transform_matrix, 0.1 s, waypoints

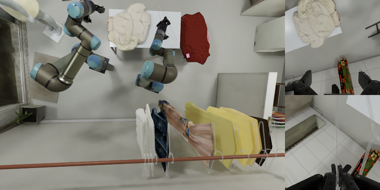R 566 -148 572, 89 -2 -45, -33 66 -68, 6. L 374 355 785, 51 -2 -86, 3 100 -1, 88. Camera 4 -11 1910, -10 -14 -99, 35 -93 9
right matrix: -0.308 -0.330 0.892 0.566 -0.751 0.660 -0.015 -0.148 -0.584 -0.675 -0.451 0.572; gripper: 0.006
left matrix: -0.858 0.029 0.513 0.374 0.022 1.000 -0.020 0.355 -0.513 -0.006 -0.858 0.785; gripper: 0.088

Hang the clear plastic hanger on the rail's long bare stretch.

right matrix: -0.139 -0.111 0.984 0.523 -0.799 0.600 -0.045 -0.189 -0.585 -0.792 -0.172 0.663; gripper: 0.000
